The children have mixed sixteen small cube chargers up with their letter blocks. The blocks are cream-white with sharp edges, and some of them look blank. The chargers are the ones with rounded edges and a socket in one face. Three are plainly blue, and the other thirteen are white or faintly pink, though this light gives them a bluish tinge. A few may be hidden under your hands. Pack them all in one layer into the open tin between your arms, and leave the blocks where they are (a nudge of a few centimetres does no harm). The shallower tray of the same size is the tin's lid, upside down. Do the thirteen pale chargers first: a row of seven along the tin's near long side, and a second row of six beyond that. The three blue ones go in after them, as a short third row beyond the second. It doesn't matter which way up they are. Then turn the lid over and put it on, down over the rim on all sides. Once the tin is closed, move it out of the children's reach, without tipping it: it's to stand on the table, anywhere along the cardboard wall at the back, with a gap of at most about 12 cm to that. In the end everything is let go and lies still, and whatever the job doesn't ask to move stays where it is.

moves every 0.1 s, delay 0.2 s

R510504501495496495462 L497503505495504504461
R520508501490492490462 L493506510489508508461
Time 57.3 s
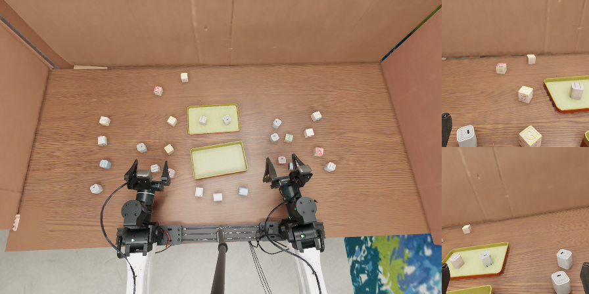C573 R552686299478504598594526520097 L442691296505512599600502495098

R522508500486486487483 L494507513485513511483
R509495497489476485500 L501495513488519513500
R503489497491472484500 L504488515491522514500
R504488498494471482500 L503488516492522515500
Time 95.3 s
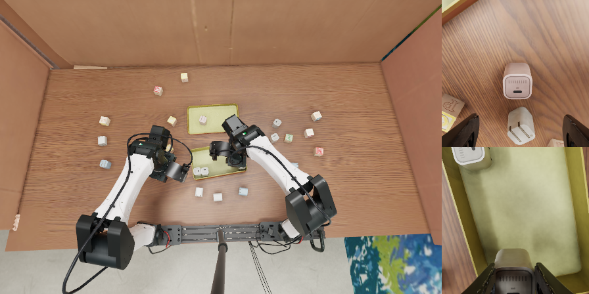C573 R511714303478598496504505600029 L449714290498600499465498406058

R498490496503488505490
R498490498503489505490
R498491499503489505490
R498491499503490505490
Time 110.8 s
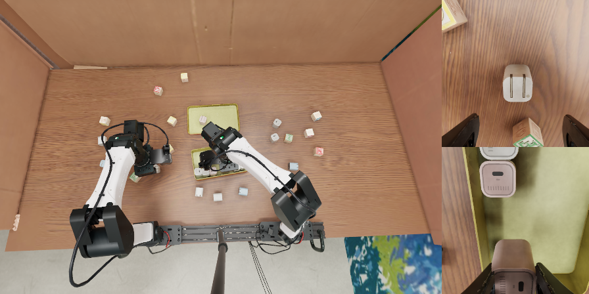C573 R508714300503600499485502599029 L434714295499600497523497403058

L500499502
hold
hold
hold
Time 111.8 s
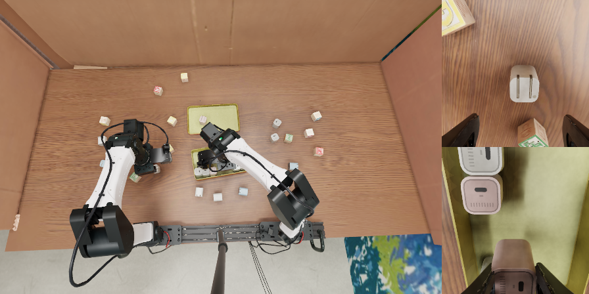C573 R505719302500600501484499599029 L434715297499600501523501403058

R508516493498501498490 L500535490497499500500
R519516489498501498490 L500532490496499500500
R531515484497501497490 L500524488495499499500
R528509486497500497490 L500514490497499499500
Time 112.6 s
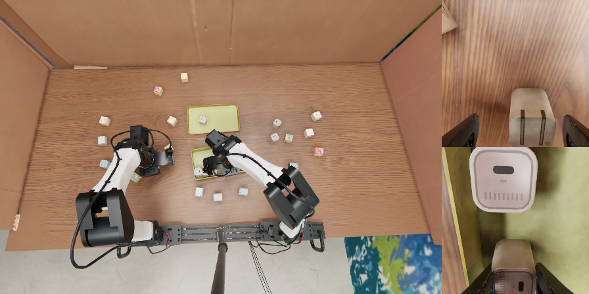C573 R510727299503600498482502598029 L434728297499600500524500403058

R510497498 L501508490
R508497499500502500514 L501505493498500500463
R506498500500502500507 L501503496499500500463
R505500500 L501502498499500500482
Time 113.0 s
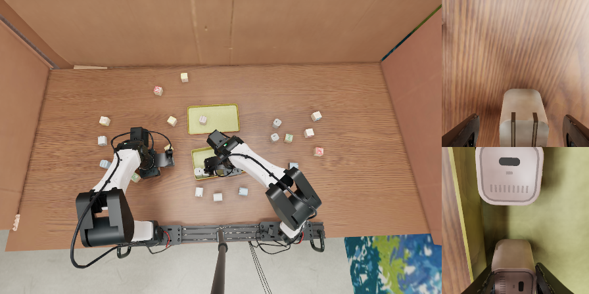C573 R511727298502600498482502598031 L434729295499600498524499403049

R502501498 L501501499499500500493
L501501499499500500493
L501501499500500500492
hold
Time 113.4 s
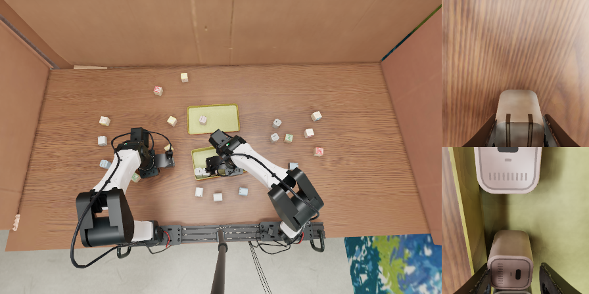C573 R512727298502600498484502599036 L434729295499600498524498403029

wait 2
R499489501503500502500 L500489501504500500490
R498477502505500504500 L500478504508500500490
R498464502508500506500 L500463506514500501490
R499458502510500507500 L500451510519500501490
R512460510506497504524 L515450508513500501490
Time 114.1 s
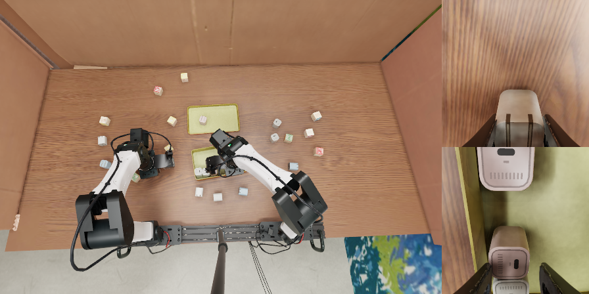C573 R512724299500600501484499599036 L434729295499600499524499403029

R525464518501495500524 L531455506505501500490
R532477528499493498511 L541466512502501500490
R529485534501492500500 L542473519504499500490
R529494531499490500500 L541483516502497500490
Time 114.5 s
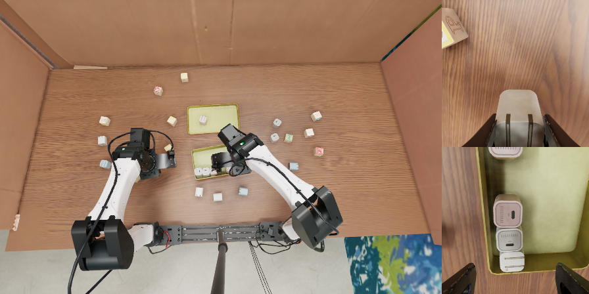C573 R517711299497600505484494599059 L438717294498600507522508403029

R518499521498491500500 L527488511502496501490
R517500521498491500500 L527487511502496501490
R520500523498492500500 L532486512502497501490
R528499529498492500500 L541486514
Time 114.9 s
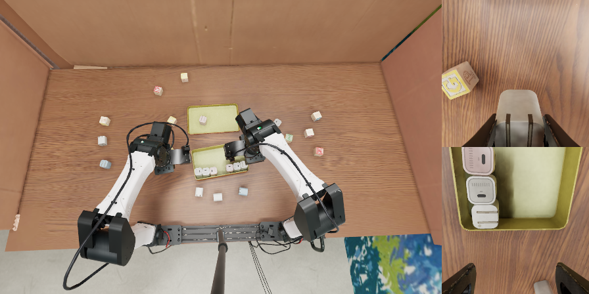C573 R529707309498600506479494598059 L452713297498600506520507402029

R519501521498493500500 L529487512503498500490
R519501521498492500500 L529487511502497500490
R522500524497492500500 L533486512502498500490
R530500530497493500500 L543486513502499499490
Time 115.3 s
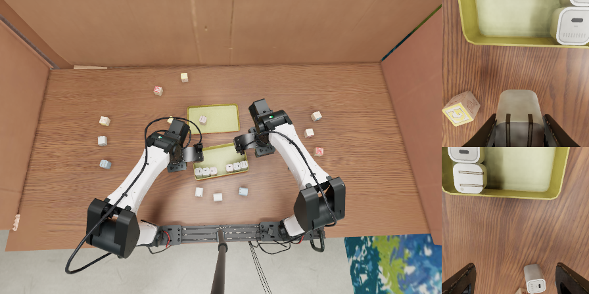C573 R537707315499600504475495597059 L463713299498600505519505402029

R520502522498494500500 L530487511
R520504521498492500500 L531487511502498499490
R524505523498492500500 L536487510501499499490
R532507528498492499500 L546487512501500498490
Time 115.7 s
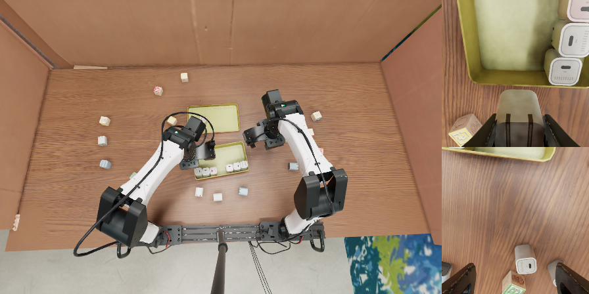C573 R546706322500600502472498596059 L473712301497600503519503402029

R523507520498493499500 L533488509
R516511514498493499500 L533489509501498498490
R513514511498494499500 L534490507
R515517511498495499500 L538491508501500497490
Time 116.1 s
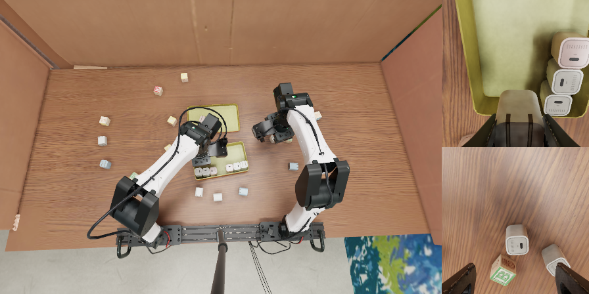C573 R554708328500600501467499594059 L484712303496600501518501402029

R514517511499496499500 L533492505
R510513510499497499500 L524490505501499497490
R506510507499498499500 L519493503501499498490
R504509505 L517496502
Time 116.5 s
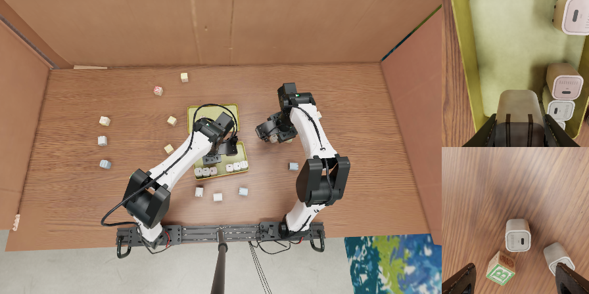C573 R558711329500600499464501593059 L492713304496600499518500402029

R504508505 L516498501500500498490
R504508505 L515497502
R504508505 L515496503502501497490
R503506505 L516495503502501496490
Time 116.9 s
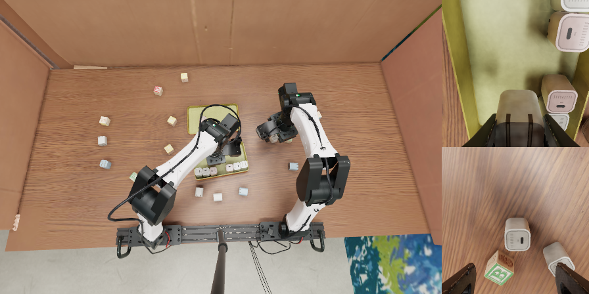C573 R558711329500600499462501593059 L496715303495600497519498402029

R501502504 L516496503502501496490
R500499505 L515496504502500496490
R500497504 L513495504502500497490
R500499502 L511493504502500497490
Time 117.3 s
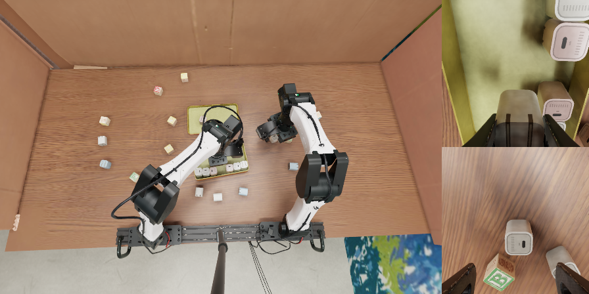C573 R559714330500600498462502593059 L498716303495600496518497402029

L511491505502501497490
L510490505503501497490
L511490505503501496490
L510490505503501497490
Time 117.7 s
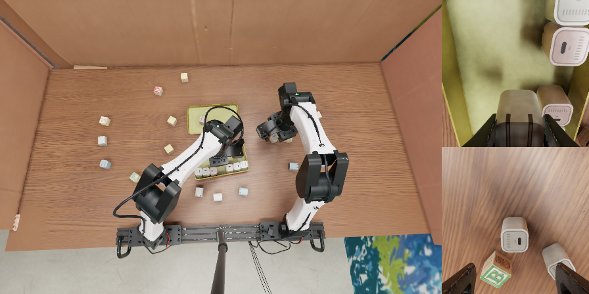C573 R559713331500600499462501593059 L498717302495600495518496402029

L508491505502500497490
L505493503
L502497501
hold
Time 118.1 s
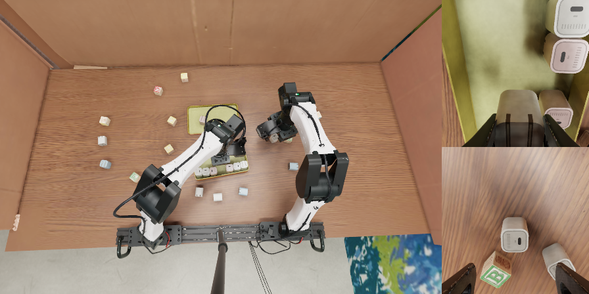C573 R559713331501600499462501593059 L500715304497600498518498402029

hold
hold
hold
hold
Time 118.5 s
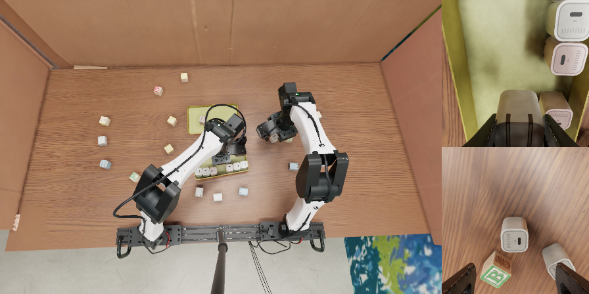C573 R559713331501600499462501593059 L501715304498600498518498402029

L500512498
L501524496
L498532493
L494535489497501503490
L493530491497501503490
L493525492497501503490
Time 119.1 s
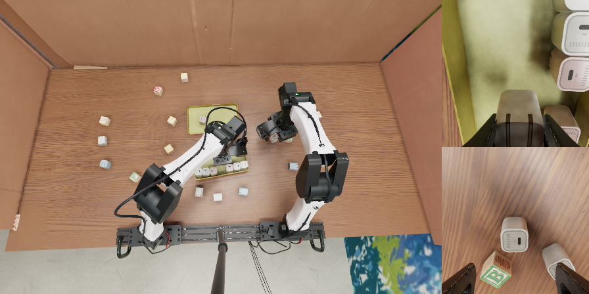C573 R559713331501600499462501593059 L502720305500600500518500402029

L494519492497501503490
L495516491498501503490
L495513491498501502490
L494511491498500502490
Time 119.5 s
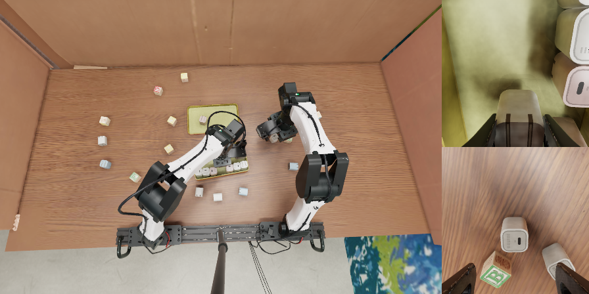C573 R559713331501600499462501593059 L502724304500600500518500402029

R502515501 L495509487498500502490
R504530501500501500500 L496508481
R504529496497501499500 L497506482
R503532490495501499500 L497502482
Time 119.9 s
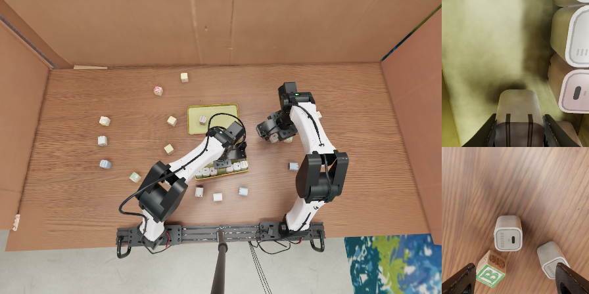C573 R559715333500600502462498593059 L502726302499600499517499402029

R501531494 L498499483
R501527494 L498497481
R501520493496500500500 L499498480
R500510495 L498498486
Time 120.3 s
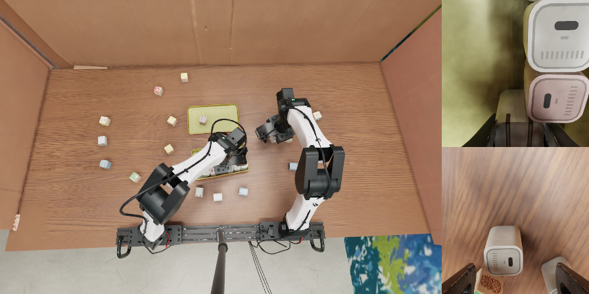C573 R560725333501600501463499593059 L503728298497600497517498401029

R500505496 L497498491
R500503495 L497498494
R500503495 L496498494
R500503495 L497497495
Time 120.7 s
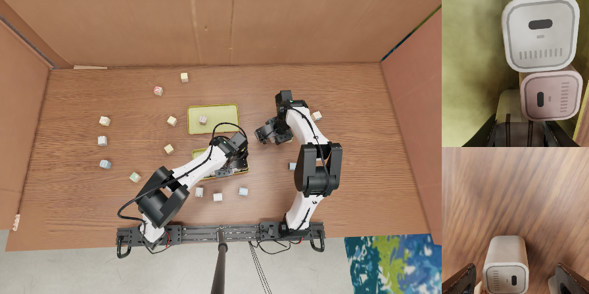C573 R560728333501600500463501593059 L503728295497600498518498402029

R500503496 L498498498
R500502497499500500462 L499498500501500500514
R500501499500500500462 L500499501501500500507
R500500499500500500483
